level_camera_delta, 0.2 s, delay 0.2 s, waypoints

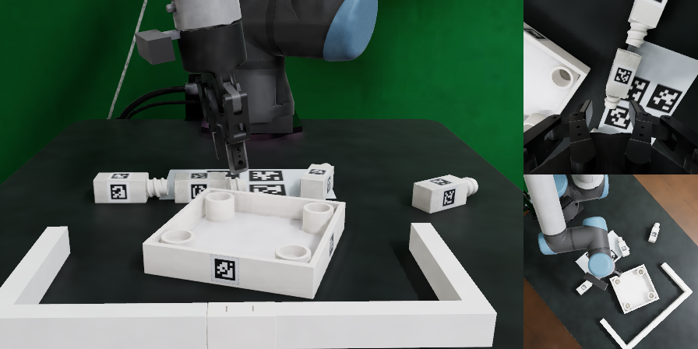R -37 209 713, 15 99 5, -33 0 94, 47. Camera 270, 0 31 95, 100 -1 0

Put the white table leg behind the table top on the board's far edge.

R600502518489412511499
